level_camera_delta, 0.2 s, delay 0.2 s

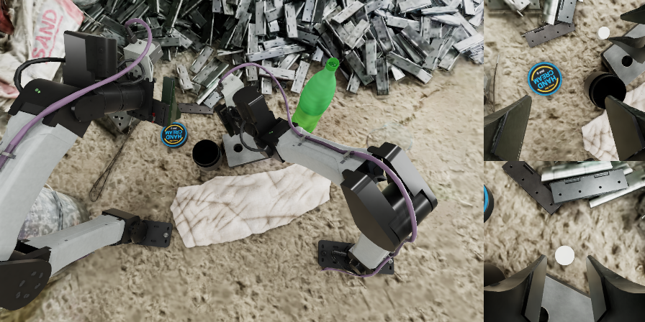R -54 642 333, -54 54 65, 77 0 64, 46. L -212 507 290, 35 76 54, 90 -10 -43, 87. Camera 718, -3 96 28, 100 3 0

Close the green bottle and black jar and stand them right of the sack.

R493543508502506503501 L500500500
